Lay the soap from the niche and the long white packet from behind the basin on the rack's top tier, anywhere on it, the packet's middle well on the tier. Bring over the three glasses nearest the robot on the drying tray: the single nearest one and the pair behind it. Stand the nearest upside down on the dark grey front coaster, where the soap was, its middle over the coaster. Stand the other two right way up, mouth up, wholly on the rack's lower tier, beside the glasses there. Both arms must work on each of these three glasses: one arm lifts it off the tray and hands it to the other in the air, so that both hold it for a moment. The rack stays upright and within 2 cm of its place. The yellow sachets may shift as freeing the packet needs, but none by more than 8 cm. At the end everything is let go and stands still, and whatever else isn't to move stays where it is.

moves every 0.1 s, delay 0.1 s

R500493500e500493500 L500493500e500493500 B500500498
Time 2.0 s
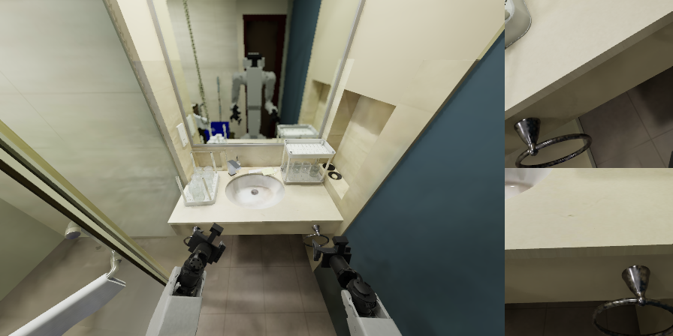C538 R577660324500539592600503499089e568645165 L454655327501561579585541467089e444649179 E500538

R500484501e500486501 L500485502e502487502
R500478501e500480501 L500478503e503481502
R500476501e500478501 L500477502e502478502
R500476500e500477500 L500477501e502478501
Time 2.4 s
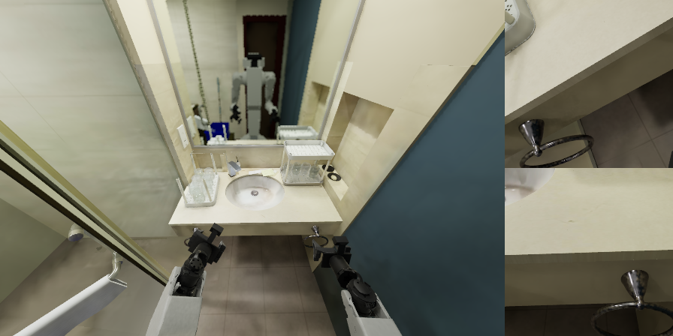C537 R574658323500539592600503498089e565644165 L452653327502561579585541467089e441648179 E500538

R500476500e500477500 L500477501e502478501
R500477500e501477500 L500477501e502478501
R500477500e501477500 L500476501e501478501
R500477501e500477500 L500476502e501478502
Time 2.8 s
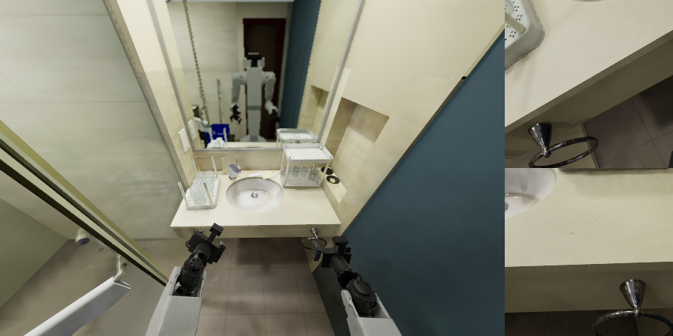C538 R578659325499539592600503500089e571645167 L455654327500561579586541468089e447649179 E500538

R500476501e500477501 L500477501e501478501
R500476500e500477500 L500477501e501477501
R500476500e500477500 L500477501e501477501
R500477500e500477500 L500477501e501478501
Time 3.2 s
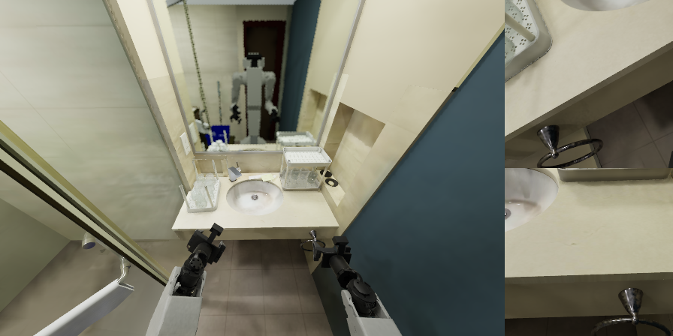C538 R577659329500539592600503499089e568645171 L455654332501561579585541467089e444649184 E500538

R500476501e500477501 L500477501e501478501
R500476501e500477501 L500477500e501477500
R500477500e500477500 L500477500e501477500
R500477500e500477500 L500477500e501477500
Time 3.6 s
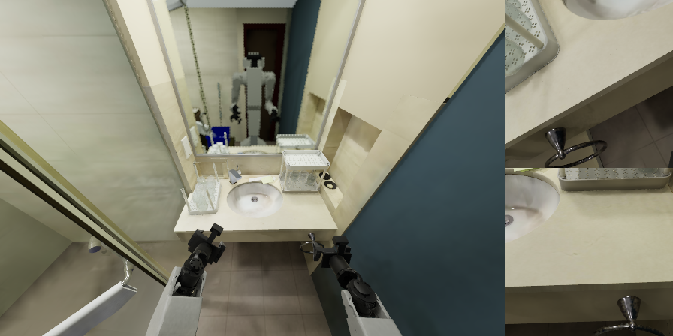C538 R578663325500539592600503499089e569650167 L455658328501561579585541467089e445653180 E500538

R500477500e500477500 L500477501e500478501
R500477500e500477500 L500477501e500477501
R500477500e501477500 L500477500e500477500
R500476500e501477500 L500477500e500477500
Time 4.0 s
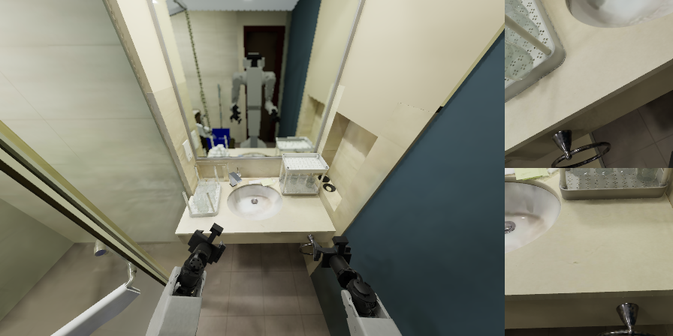C538 R578659324500539592600503499089e569645166 L455654327501561579585541467089e445649179 E500538

R500476501e500478501 L500477500e501477500
R500477501e500478501 L500477500e501477500
R500477500e500477500 L500477500e500477500
R500477500e500477500 L500477500e500477501
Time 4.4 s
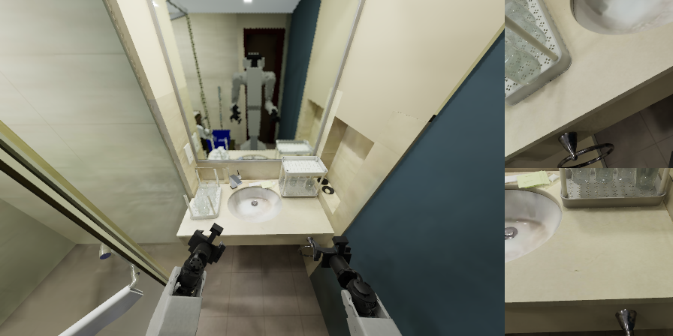C538 R578660322499539592600503500089e570646164 L455655324501561579585541468089e446650176 E500538

R500477500e500477500 L500477501e500477501
R500477500e500477500 L500477501e501477501
R500477500e500477500 L500477500e501477501
R500476500e500478500 L500477500e500477500
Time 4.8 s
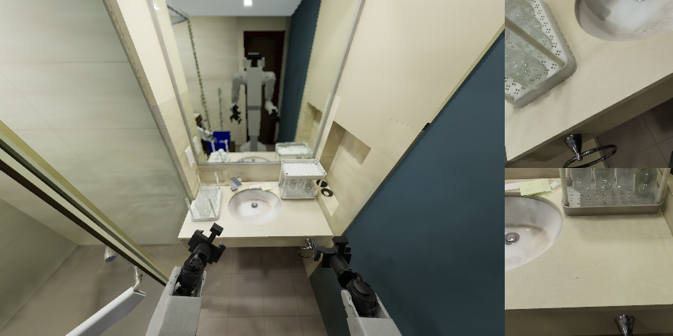C538 R579662327500539592600503499089e571648169 L457657330501561579585541468089e447652182 E500538

R500476500e500478500 L500477500e500477500
R500477500e500477500 L500477501e500477501
R500477501e500477500 L500477500e501477500
R500479500e500479500 L500479500e501479500
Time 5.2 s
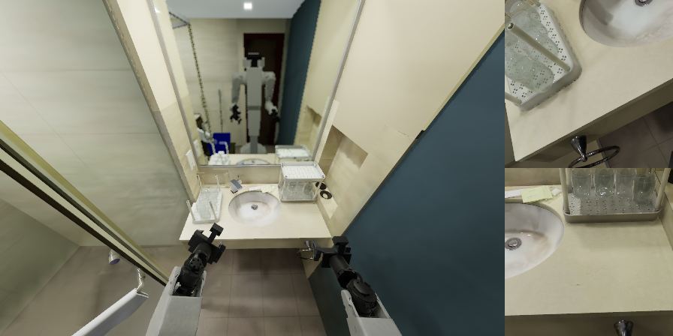C538 R575658322500539592600503499089e567644164 L453653325501561579585541468089e443648177 E500538

R500486500e500486500 L500486500e500486500
R500493500e500493500 L500492500e500493501
R500497500e500497500 L500497500e500497500
R500498500e500498500 Le500498501
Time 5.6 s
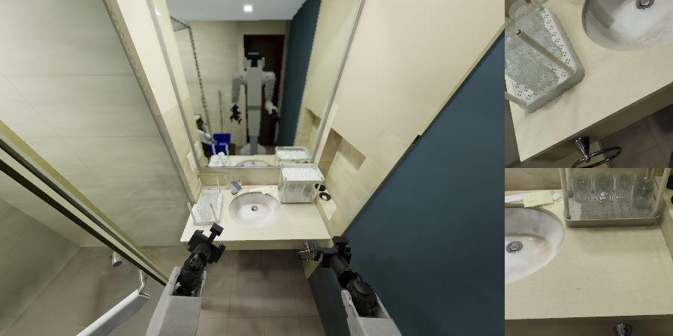C537 R578658325499539592600503500089e570644167 L455653328501561579585541468089e446648180 E500538

Re500499500 Le500499501
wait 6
B505499500
B509497500
B514496500
B517495501
B519494501
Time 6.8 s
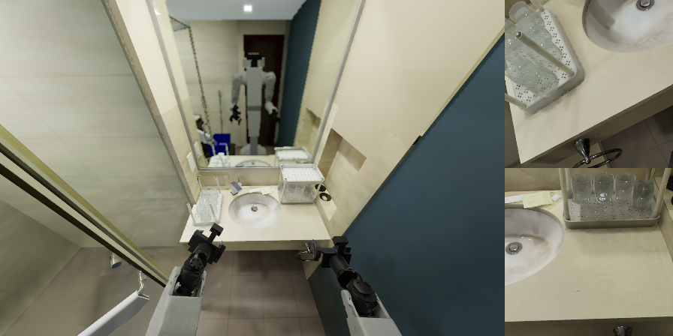C538 R576660326499539592600503500089e568646168 L453655329501561579585541468089e444650181 E500538

B519494501
B519493500
B519493500
B519493500
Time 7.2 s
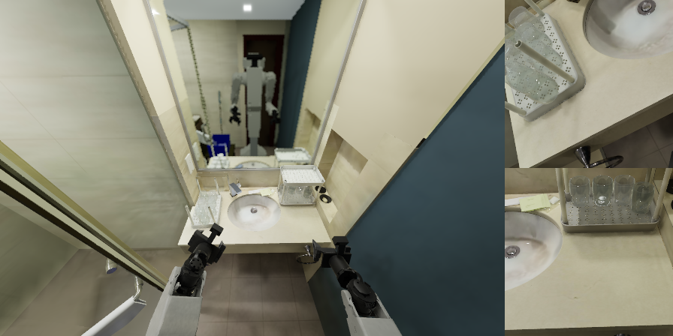C538 R582662325499539592600503500089e574648167 L459657327501561579585541468089e450652179 E500538

B519494500
B519494501
B519494501
B519494501
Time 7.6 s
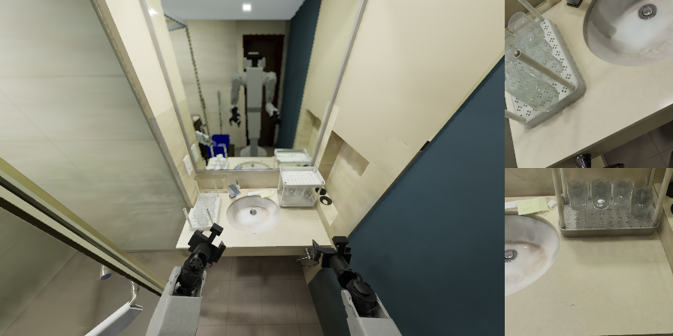C538 R575661323500539592600503499089e566647164 L452656326502561579585541467089e442651178 E500538

B519493500
B519493500
B519493501
B519494501
